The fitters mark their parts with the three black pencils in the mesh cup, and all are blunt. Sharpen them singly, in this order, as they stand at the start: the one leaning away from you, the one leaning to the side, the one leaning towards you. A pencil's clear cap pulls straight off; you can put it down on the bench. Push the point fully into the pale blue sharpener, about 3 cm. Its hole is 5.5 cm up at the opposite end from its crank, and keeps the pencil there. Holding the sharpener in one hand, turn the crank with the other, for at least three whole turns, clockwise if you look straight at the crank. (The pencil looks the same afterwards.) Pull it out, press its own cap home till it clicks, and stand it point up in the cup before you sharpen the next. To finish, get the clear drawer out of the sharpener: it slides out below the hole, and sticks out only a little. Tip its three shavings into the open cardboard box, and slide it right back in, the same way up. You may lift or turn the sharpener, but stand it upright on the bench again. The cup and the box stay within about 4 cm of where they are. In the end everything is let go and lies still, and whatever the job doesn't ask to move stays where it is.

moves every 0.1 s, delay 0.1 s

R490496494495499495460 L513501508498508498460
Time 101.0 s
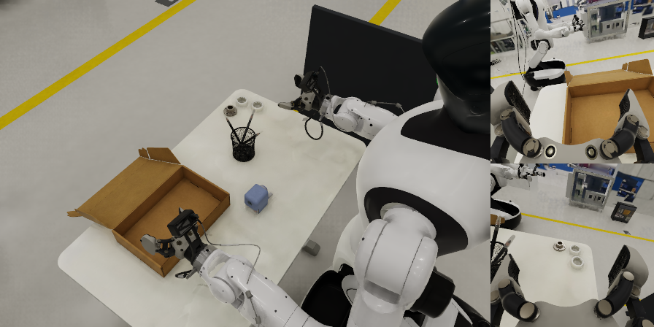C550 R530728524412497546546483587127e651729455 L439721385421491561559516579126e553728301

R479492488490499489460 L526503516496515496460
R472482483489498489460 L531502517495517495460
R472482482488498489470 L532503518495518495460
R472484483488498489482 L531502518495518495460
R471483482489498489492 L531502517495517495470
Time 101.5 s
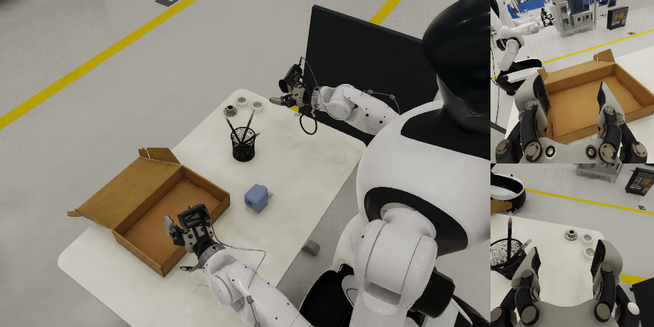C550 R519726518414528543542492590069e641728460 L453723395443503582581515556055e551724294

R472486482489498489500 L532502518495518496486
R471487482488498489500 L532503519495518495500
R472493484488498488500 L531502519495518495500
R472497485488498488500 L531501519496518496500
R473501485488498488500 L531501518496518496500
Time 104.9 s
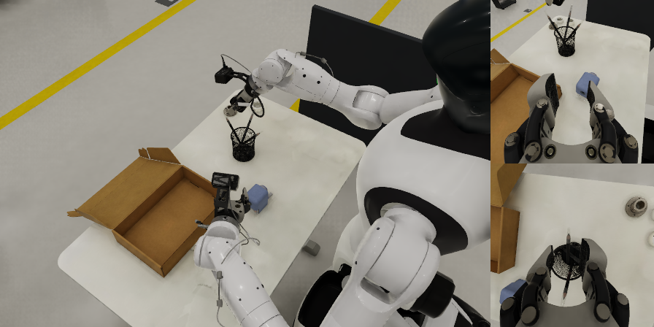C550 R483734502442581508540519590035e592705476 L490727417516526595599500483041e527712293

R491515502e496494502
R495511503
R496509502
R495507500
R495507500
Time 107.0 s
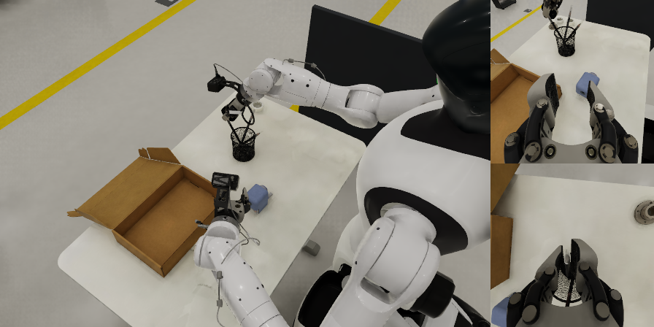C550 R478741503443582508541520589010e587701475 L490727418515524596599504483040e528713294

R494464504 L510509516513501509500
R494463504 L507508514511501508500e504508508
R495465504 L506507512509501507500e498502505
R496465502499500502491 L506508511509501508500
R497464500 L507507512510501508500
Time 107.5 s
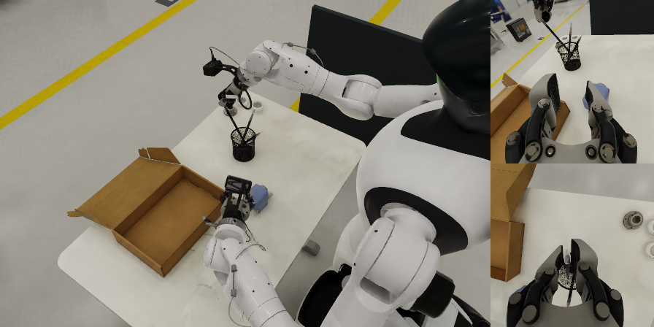C550 R476724505442581508541520589010e585696477 L494730425515507599596523484037e531718299

R497462499499500503491 L507507513509501507500
R504470486497502510491 L507507515510501508500
R513483473494503514491 L508507516512501510500
R513496476495501510491e529527507 L506506511509501507500
R513494476496501512491e530524506 L502504505503500502500
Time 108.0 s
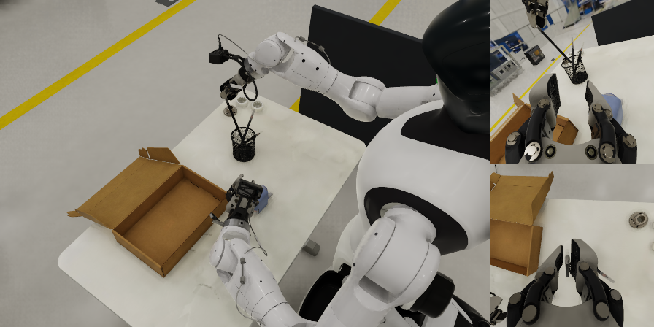C550 R479714498432573505541532585010e591701478 L498733431517491598591539487037e532722305

R516493472496503514491
R514498473496501510491
R513495475495501512491 L500498501
R516494472494503515491 L500498501
R515500475495502510491
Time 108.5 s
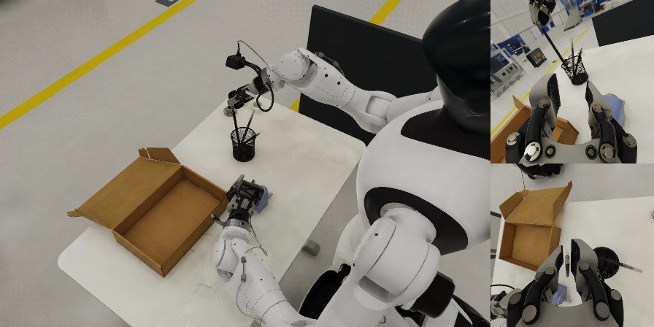C550 R486713487418557504537547580010e604714475 L497734431517492598591540488037e532723306

R514499475495502511491
R516498472494503515491
R515502474495501511491
R515502475495502511491
R516501473495503514491
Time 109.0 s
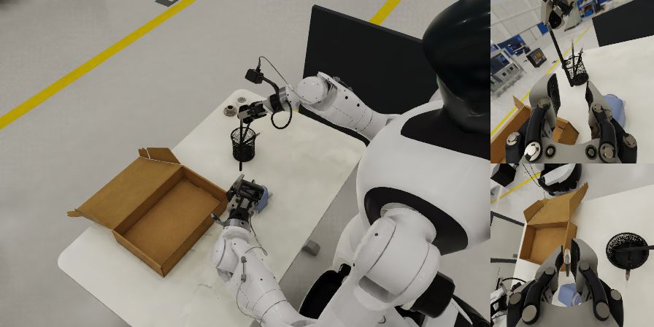C550 R493713476408540504530560574010e618727462 L497734432517491598591540488037e532723306

R515506474495501510491
R515504477495502510491
R514501477495503512491
R515506474494502511491
R509502485497501507491
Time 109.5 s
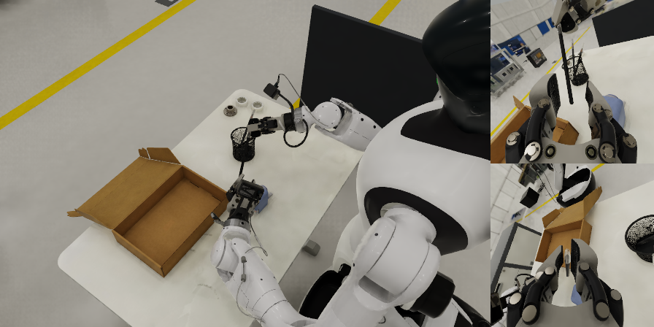C550 R500717464403522506520571567010e630734447 L497734432517491598591540488037e532723306

R507501487497500505491
R507498488497501506491
R508501487497501506491
R506500488498501505491
R505499490498500504491
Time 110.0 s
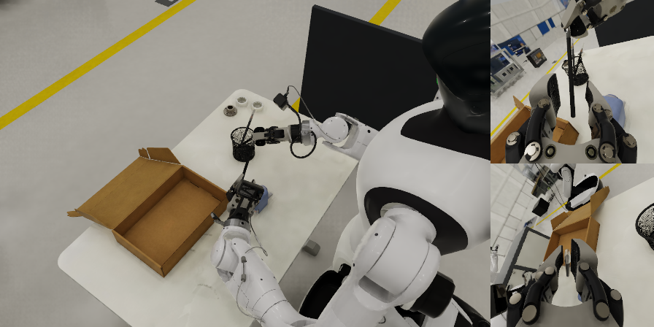C550 R503720459401514507516575564010e637735438 L497734432517491598591540488037e532723306

R505497491499500504491
R505497492499501504491
R504497491498500504491
R504497492498500503491
R503497496
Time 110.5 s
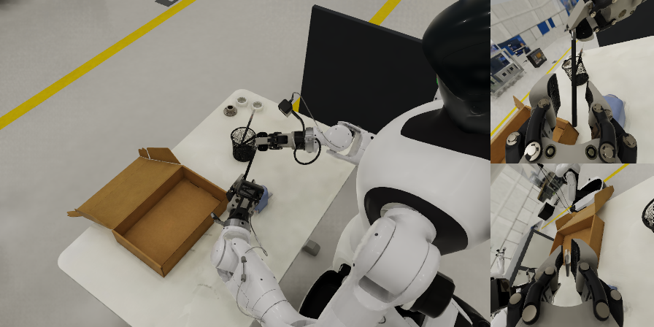C550 R505721456401510508512578562010e640735434 L497734432517491598591540488037e532723307

R501496497
R500494499
R500494499
R500495498
R500495498
R501495499
R501495499
R500495499
R500495499
R501495499
R501495499
R501495499
R500495499 L503501509500500500494
R500495499 L505502517501500500494
R500496499 L505503516
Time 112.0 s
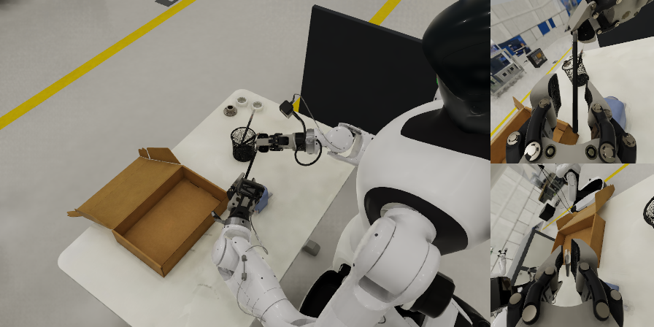C550 R505721455401509508512578562010e641735434 L498733435517490598591540489032e533723308

R500496499 L502503512
R500496499 L501501511
R500497500 L502501511
L501501507
L501502505
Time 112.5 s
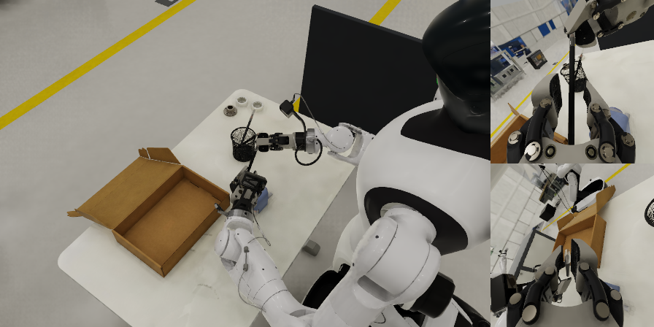C550 R505720455401509507512578562010e641735434 L500733440517490598591540489031e532725313

L501501506
L501501508
L501501508
L500501506
L500502503499500500470
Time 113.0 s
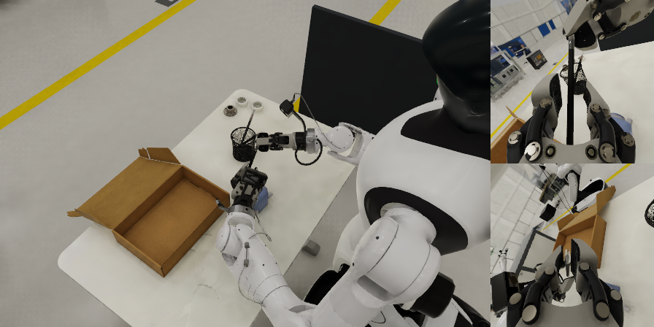C550 R505720455401509508511578562010e641735434 L500733443517490598591540489031e532726315

L500502501499500500470
L500502500500500500482
L501501500500500500494
L501501500500500500494
L501501500500500500494
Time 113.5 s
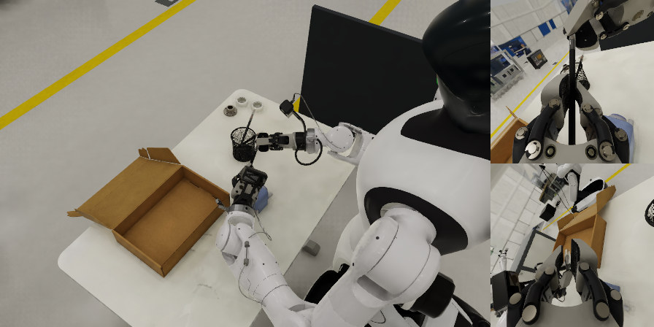C550 R505720455401509507511578562010e641734435 L500733444516490598591540489007e532726316

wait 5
R505493509
R509485518
R512487526504499500491
R513495528507497499491
R512514528511496497491
R510526526513494497491
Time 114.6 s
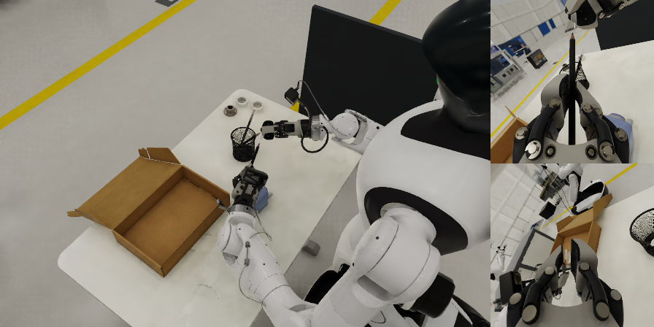C550 R510715466400507503508572569010e644733442 L500734444516490598591540489007e532725315

R507531520510495496491
R508531521511496495491 L497506489494501499494
R508532522513495496491 L496512479488502498494
R507530522511496496491 L494510480489501499494
R508530522510496496491 L497509481489502499494
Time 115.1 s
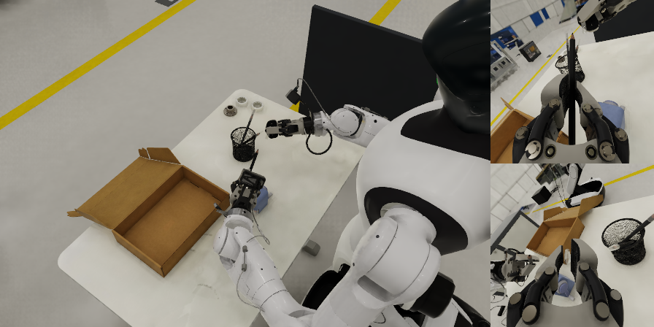C550 R514728474401512495503556583010e649730452 L499737438518501598592536483007e531723311

R509531523513494496491 L497512477487503498494
R508530523511496495491 L495510479489501499494
R508529522511496496491 L495510480489501499494
R509531522513495496491 L497513478487502498494
R509531521510496496491 L495510480489502499494e485482484
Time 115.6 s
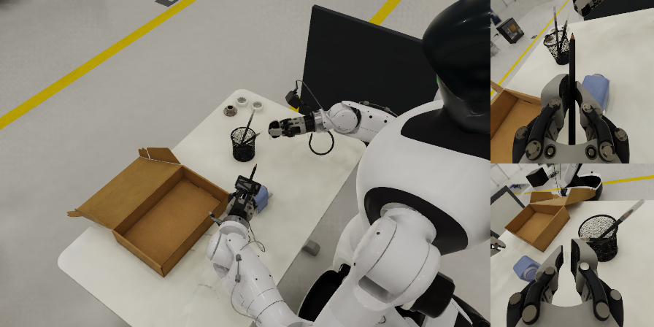C550 R518740484402518488495536593010e651727460 L497743427522522595592527472007e529719303

R508530520510495496491 L496510480489502499494e483478483
R509533522513494496491 L496514477486503499494
R509529521511496496491 L498511481489502499494
R509530520510496495491 L497510481489502499494
R510532521512494496491 L497512477487503499494e484477489
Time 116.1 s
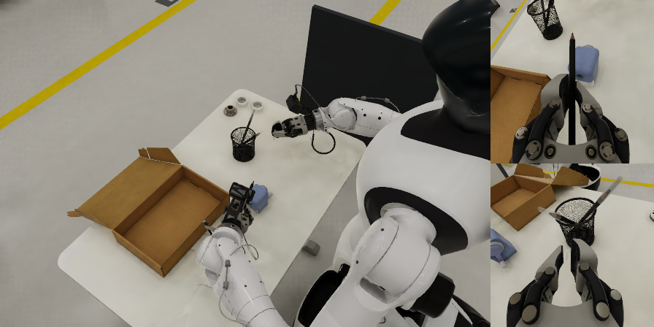C550 R521752492405525483487517598010e649723467 L496749417527540588592518464007e523710296

R509529520511496496491 L494510480489502500494e482475490
R509529519510496496491 L495512478487502500494
R508528517510495496491 L497514476486502498494
R508524516507498496491 L496509482490502499494
R505516507503499498491 L496508485491502499494e488483498
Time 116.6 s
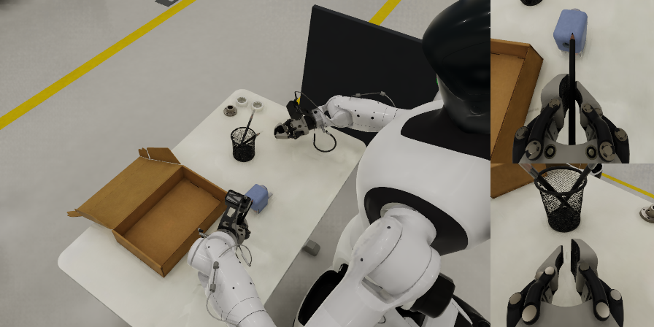C550 R525763501407532480479500598010e646721473 L494755406531557576590507458007e517702293

R504513503 L496509485491501499494e487480498
R503512503 L494509485492501500494
R503511502501500498491e500496506 L497507489493501500494
R502510501e500495506 L497506490494500500494
R503509502 L497504493496500500494
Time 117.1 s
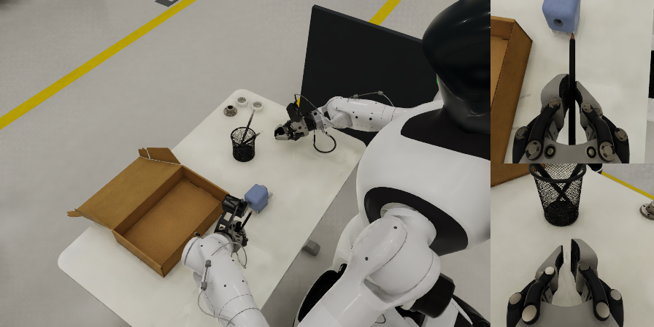C550 R525766501408533480478498598010e645720474 L493758400534565568590500456007e514697293

R503510502 L498502496e493488499
R503512503 L499501498e492487500
R503514502 L499501498
R502513501
R502510501500500499523
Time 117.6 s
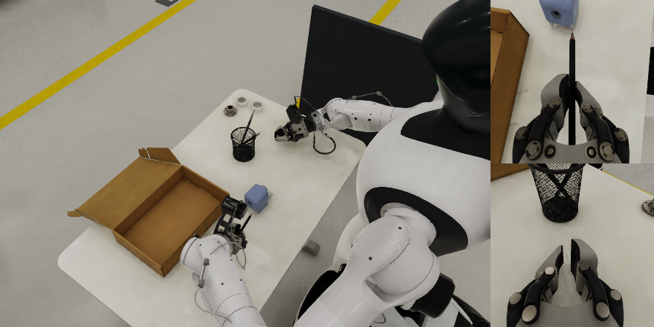C550 R525769502408533480478498598010e644720475 L493759399534566567589499455007e512694292

R503507501500500499523
R503506501500501498519
R503506501500501498505
R502504500
R501502500
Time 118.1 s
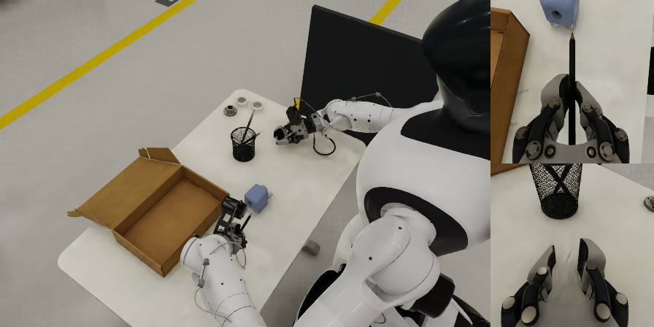C550 R525770502408534480479498598032e644720474 L493759399534567567590499455007e512694292

R501502500
R501502500
R501502500
R501502500
R501502500
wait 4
R515495501500500500540
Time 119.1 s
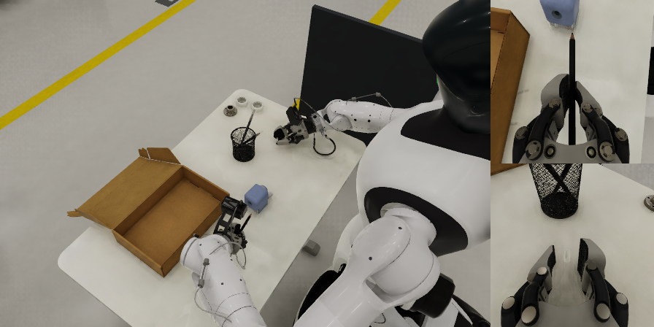C550 R525770502408534481479498598032e646720475 L493759399534567567590499455007e512694292

R528489502500499500540
R524491503500499500540
R511484483501497499526
R505475462502495498514
R502473458502494498505
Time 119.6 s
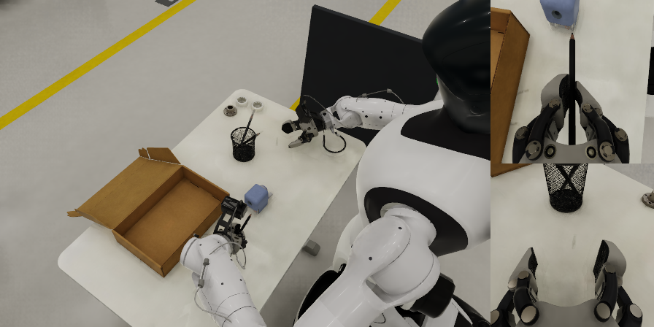C550 R534763496409536478475497597087e655717475 L493759399534567567590499455007e512694292

R500478463501494498500
R499481467501495498500
R499487478501497499500
R498488477502496499500
R496488472502494497500
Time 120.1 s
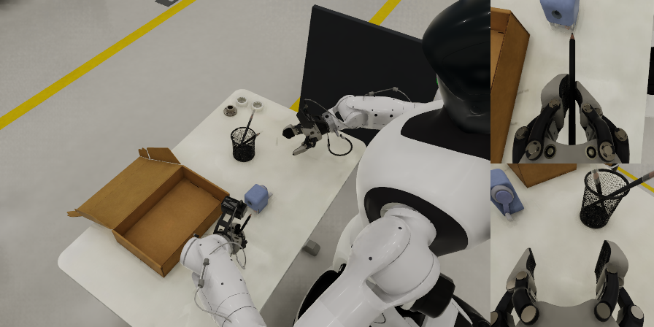C550 R534756482413540472468496595088e660714474 L493759399534567567590499455007e512694292

R494484464502493497500
R496489476501495498500
R492492475502493498500
R488496471503490495500
R485493464503488495500
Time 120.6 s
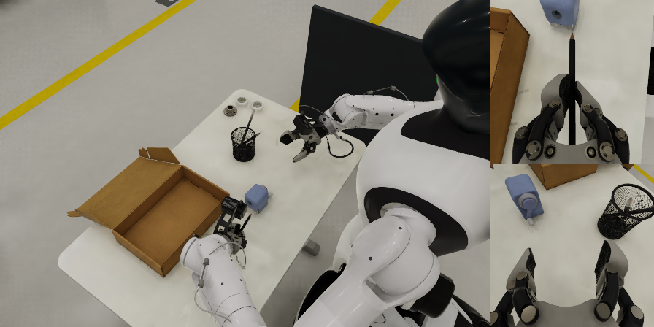C550 R531752468420548463456495590088e656715476 L493759399534567567590499455007e512694292

R482496467504487495500
R479500467504486494500
R482503478503490495500
R483506481503490494500
R484508480503489493500
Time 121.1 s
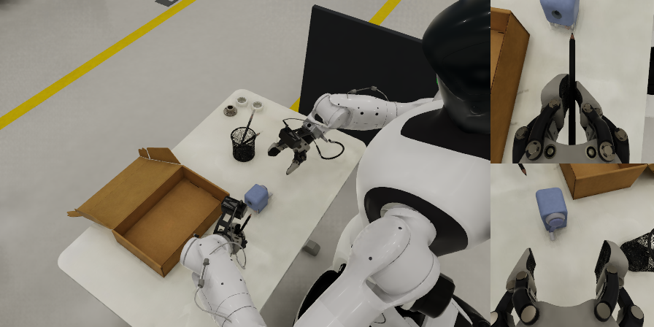C550 R523751453435558451438495578088e642717478 L493759399534567567590499455007e512694292

R483505481503490495500e466497508
R490505491502495497500e481494509
R493505493502496497500
R493506492502495496500
R492504491501495497500
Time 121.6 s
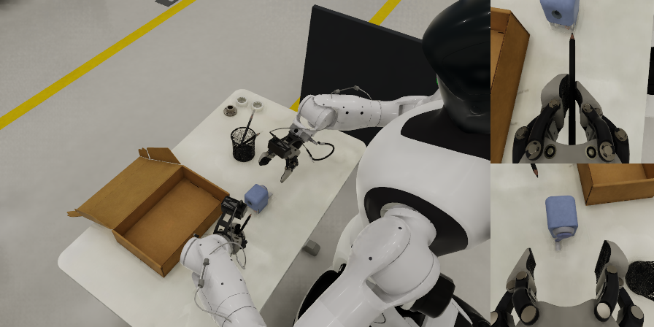C550 R517752446445564446428496569088e630717481 L493759399534567567590499455007e512694292

R493504494501496497500
R495505495501497497500e487492507
R495504495501498498500e489491509
R496505497501497498500
R496504497501497498500
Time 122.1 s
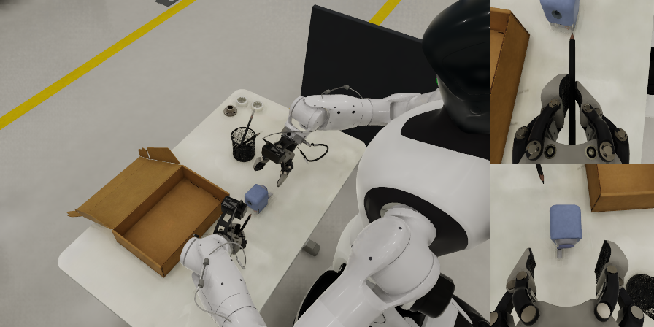C550 R514753442451566444423497564088e623715482 L493759399534567567590499455007e512694292

R495503497501498498500
R498503499
R499503501e498495505
R500503502e499495505
R500503503
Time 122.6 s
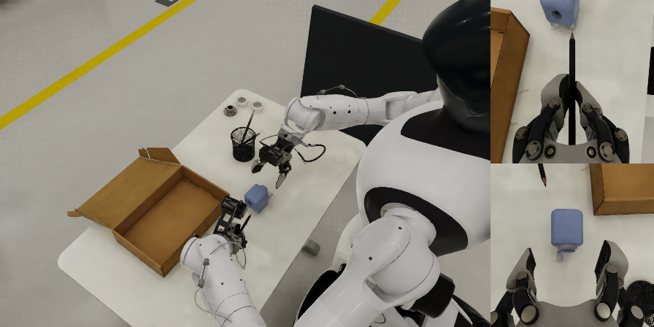C550 R513753441452567443422497563088e621714483 L493759399534567567590499455007e512694292

R501503502
R500503502
R500502502
R500502502
R500502502
R500502502
R500502502
R500502501
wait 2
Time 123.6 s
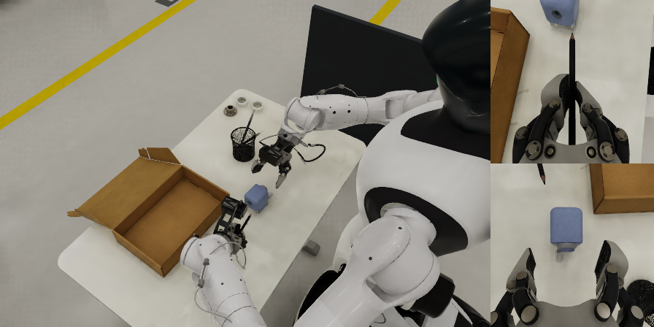C550 R513754442452567443422498563088e620714483 L493759399534567567590499455007e512694292

hold
R495511494500501499493
R490519489500501499493
R493517488499500499495
R494514490
R494512492e491498499
R494511491e491497501
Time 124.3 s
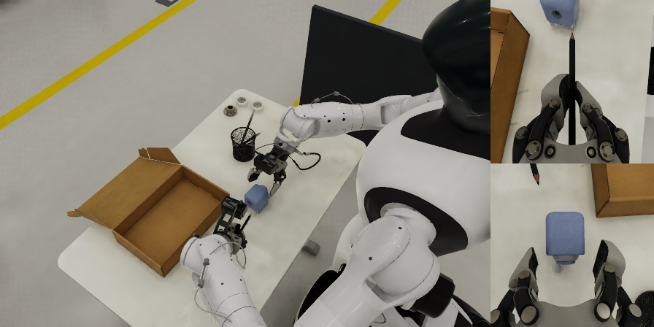C550 R509761437452567443423499564082e617716480 L493759399534567567590499455007e512694292

R497507496
R497506496
R496505496
R496506495
R496505496
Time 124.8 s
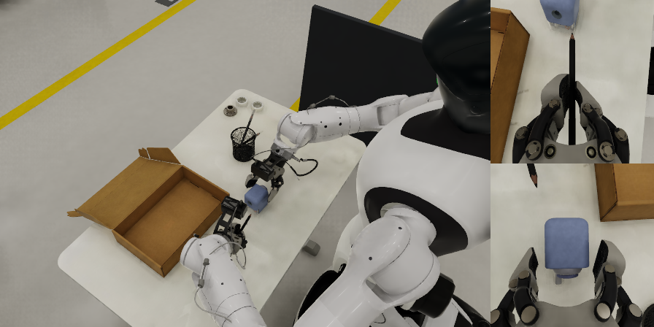C550 R507764435453568443423499564082e614715479 L493759399534567567590499455007e512694292

R497505496e494497501
R497505496e494496502
R499503498500500499460
R499502500500500499460
R499500500500500500460
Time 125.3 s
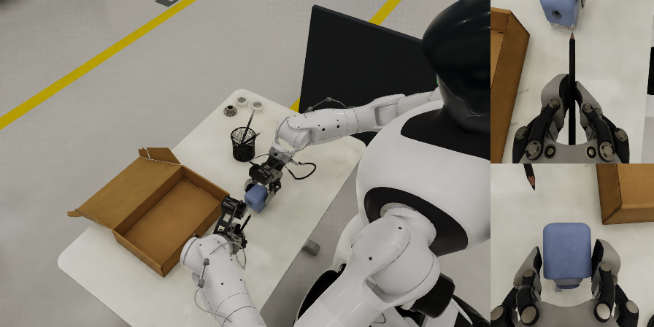C550 R506766433453568443423500564062e613715479 L493759399534567567590499455007e512694292

R500500500501500500460
R500500500501500500460
R500500499500500500460
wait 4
R507496501500497500490
R513491503500495500490
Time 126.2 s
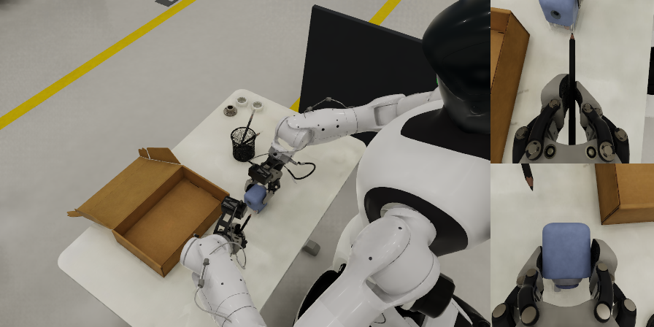C550 R507766433454568443422500563062e613714480 L493759399534567567590499455007e512693292

R519492506501494500490
R521493505500493501490
R517496504500494501490 L506505510e494497506
R511497501499496501490e506490511 L510509517e493501511
R507497499499497501490e503489511 L513510518
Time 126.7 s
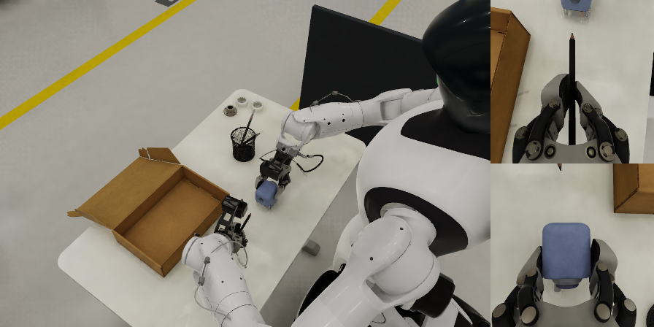C550 R516765436459568439417500556062e618712484 L495761402533567567590499456007e511694294

R505500500 L510507516
R502501498 L507505512
R500502497 L506503510
R500502498 L504501507e495497505
Re498492506 L504500506e494495505
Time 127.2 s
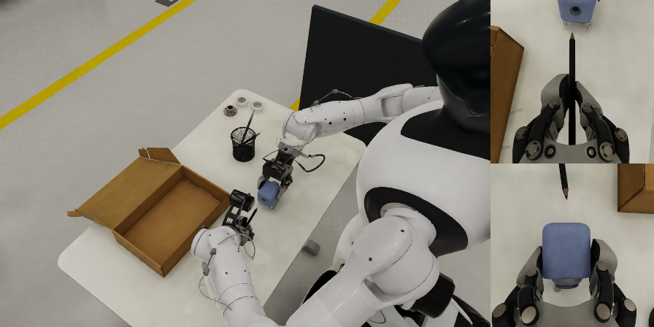C550 R517766436460568438416500554062e618710486 L498763408533567567590499456007e510696298

Re497490508 L504500506
R501501502 L505499507
L505499507
L505499507
L504500505
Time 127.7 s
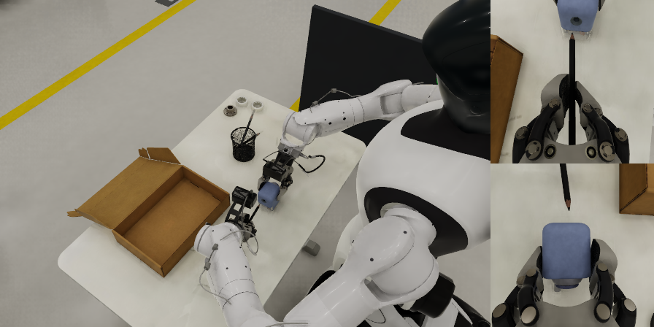C550 R517766436460568438416500554062e617708488 L500763411533567567590499456007e508695299

L502500503
Re498495504 Le497496502
Re498495504 Le497496501
hold
hold
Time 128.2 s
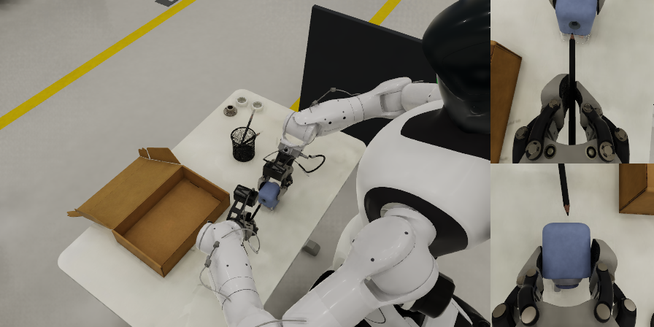C550 R517766436460568438416500554062e617706488 L501763412534567566589499455007e508695300

hold
L503500504
L507500508
L509500510
L509499510
L505499506
